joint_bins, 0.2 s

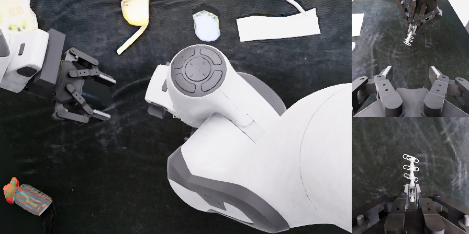R joints 17 6 6 -146 -28 160 -68, 451 -58 113, 22 -7 -97, 92 -32 23, 10. L joints -10 8 15 -138 -62 118 97, 464 131 163, -1 -75 -66, -100 4 -2, 63. Camera 129 -17 870, 39 2 -92, 4 -100 0

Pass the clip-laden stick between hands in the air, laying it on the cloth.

125 136 135 140 134 126 97 0 126 137 123 133 115 127 129 188
